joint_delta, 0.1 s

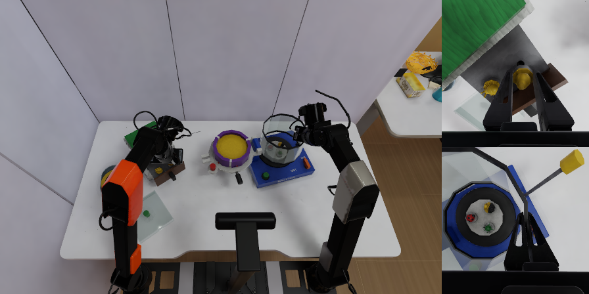R joints 12 112 -115 56 -17 20, 442 -284 188, 58 -17 -79, -23 -97 4, 4. L joints -21 112 -111 69 6 -18, 364 212 131, 26 -1 -97, -2 -100 1, 23. Camera -81 49 943, 53 -2 -85, -1 -100 2

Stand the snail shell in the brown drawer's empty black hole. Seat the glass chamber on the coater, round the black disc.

R500473587420504503496 L500500500500500500477
